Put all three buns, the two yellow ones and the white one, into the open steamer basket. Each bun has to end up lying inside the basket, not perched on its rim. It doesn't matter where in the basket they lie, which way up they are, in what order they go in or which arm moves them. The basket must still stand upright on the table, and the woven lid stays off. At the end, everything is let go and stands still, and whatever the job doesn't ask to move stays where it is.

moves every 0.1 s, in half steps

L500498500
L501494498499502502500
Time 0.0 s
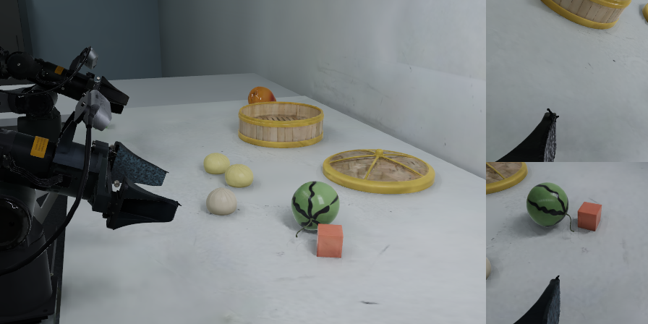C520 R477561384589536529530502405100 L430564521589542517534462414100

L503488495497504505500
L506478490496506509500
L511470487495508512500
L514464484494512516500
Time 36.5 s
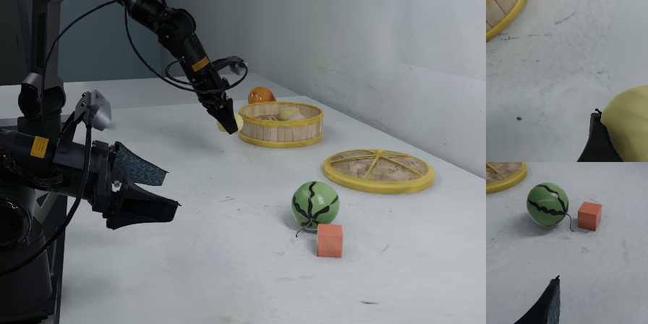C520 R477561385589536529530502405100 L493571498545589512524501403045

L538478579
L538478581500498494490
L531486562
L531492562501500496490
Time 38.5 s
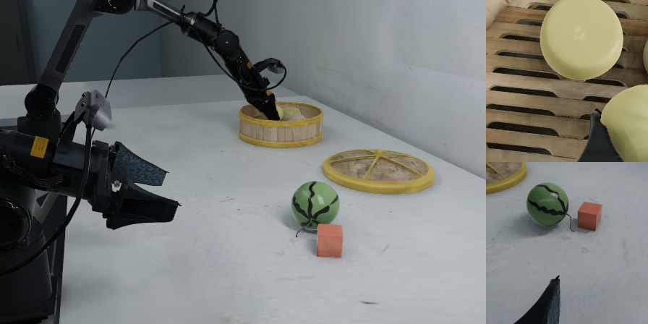C520 R477561385589536529530502405100 L517580548553584514526500403045

L513534525
L510518514501498496524
L508508508501498496524
L506506507501498496520
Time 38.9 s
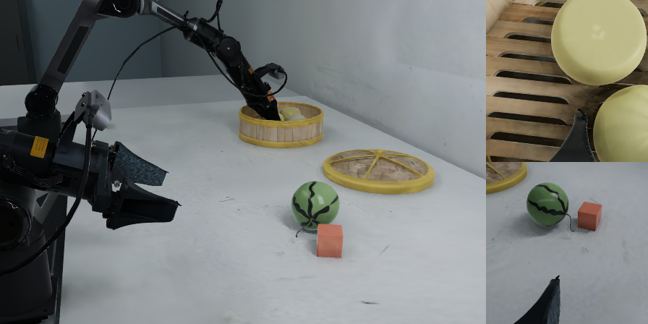C520 R477561385589536529530502405100 L518583550553584514526500403064

L504506507
L504508507
L502508508
L501510504
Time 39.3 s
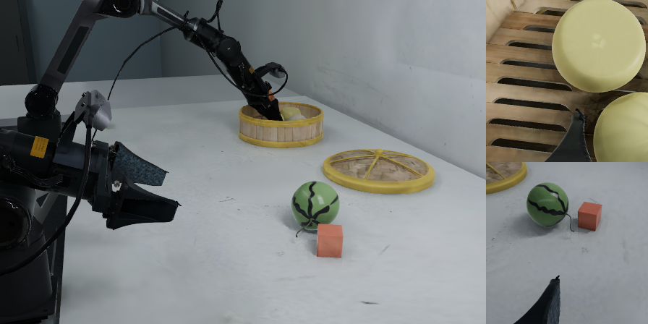C520 R477561385589536529530502405100 L519582550555582515526500403067

L496476501
L494442500
L469402494501498502528
L449370489500498500528
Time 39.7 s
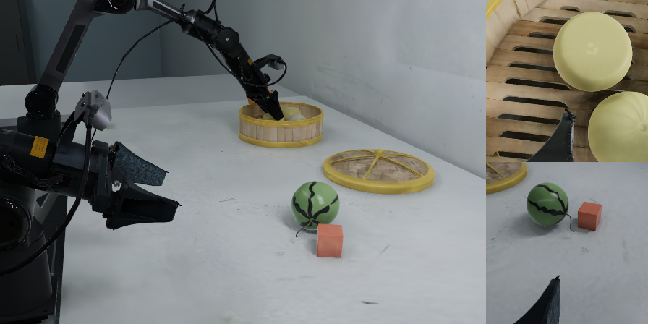C520 R477561385589536529530502405100 L518577550554583514526500403079

L436368486500498500516
L431382483
L449432489
L467470494500500506500
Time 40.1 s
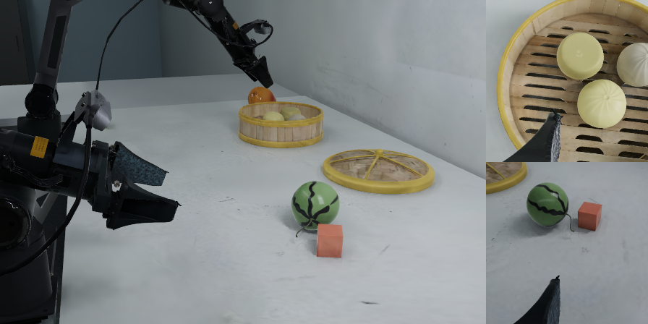C520 R477561385589536529530502405100 L510555547557581515526499403095

L482496501
L486502502
L488500501
L488500503
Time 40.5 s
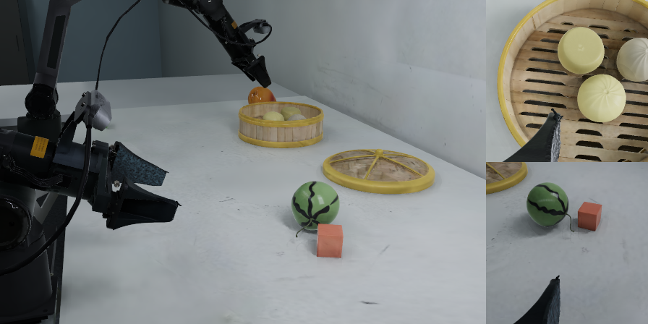C520 R477561385589536529530502405100 L509556547555582514526499403095

L490500503
L494498502
hold
hold
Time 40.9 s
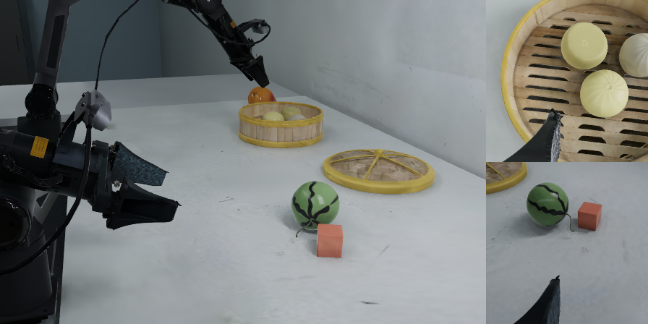C520 R477561385589536529530502405100 L508555547554583515526500403095

hold
hold
hold
hold
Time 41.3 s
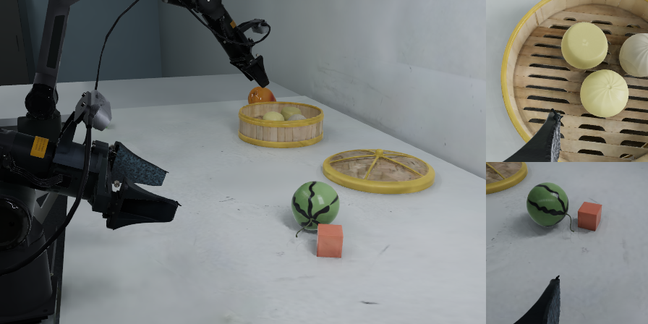C520 R477561385589536529530502405100 L508555547554583515526500403095

hold
hold
hold
hold
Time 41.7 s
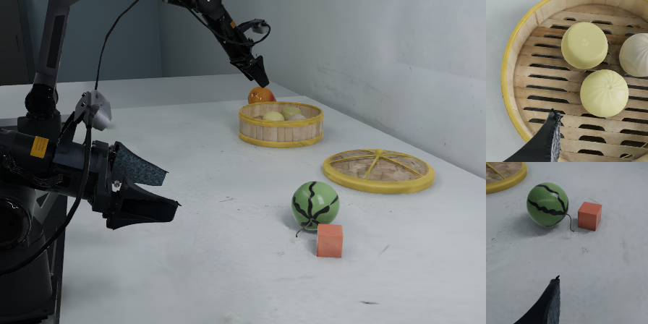C520 R477561385589536529530502405100 L508555547554583515526500403095

hold
hold
hold
hold
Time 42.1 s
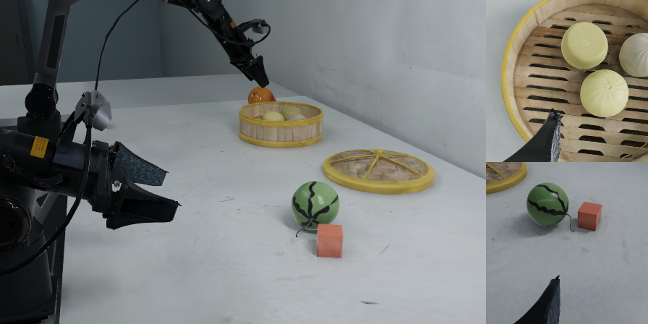C520 R477561385589536529530502405100 L508555547554583515526500403095

done
